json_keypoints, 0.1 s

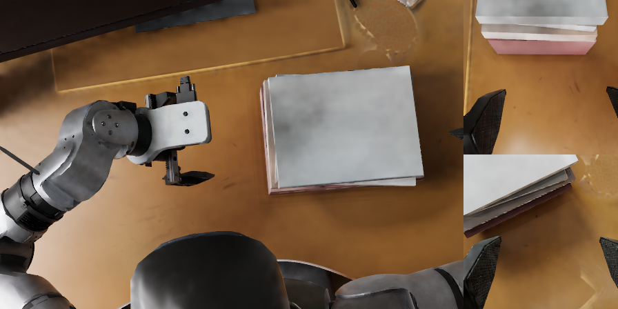R 229 -348 105, 28 49 -83, 86 -52 -2, 82. L 233 -7 108, -6 -67 -74, -100 6 2, 81. Camera 77 -14 965, 16 -3 -99, -17 -99 0
{"right": {"points": [195.9, -406.6, 204.2, 185.7, -321.6, 105.9, 272.6, -374.1, 104.0]}, "left": {"points": [239.9, 73.7, 196.9, 182.6, -3.8, 109.2, 283.6, -10.3, 107.4]}}

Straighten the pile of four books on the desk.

{"done": true}
